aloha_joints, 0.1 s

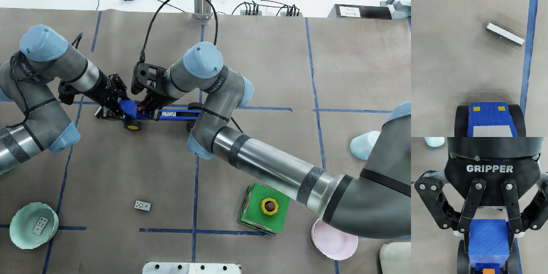R joints 34 -21 34 -23 123 -6, 551 162 82, 1 60 -80, 100 -1 0, 25. L joints -46 -122 -76 -129 -131 -157, 549 213 72, -2 -34 -94, 100 -1 -2, 47. Camera 195 -22 807, 35 0 -94, 2 -100 1
[-0.809, -2.133, -1.335, -2.244, -2.287, -2.738, 0.54, 0.598, -0.367, 0.589, -0.405, 2.142, -0.111, 0.29]

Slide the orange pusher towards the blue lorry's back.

[-0.809, -2.132, -1.335, -2.244, -2.287, -2.738, 0.07, 0.591, -0.356, 0.562, -0.386, 2.137, -0.107, 0.28]
